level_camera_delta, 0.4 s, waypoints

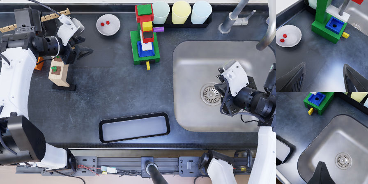R 236 648 175, -37 80 47, 79 0 61, 0. L -174 696 332, 70 63 33, 54 -17 -82, 54. Camera 885, 0 97 24, 100 0 0

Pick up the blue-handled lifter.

R500500500500500500500 L434468448485482520496
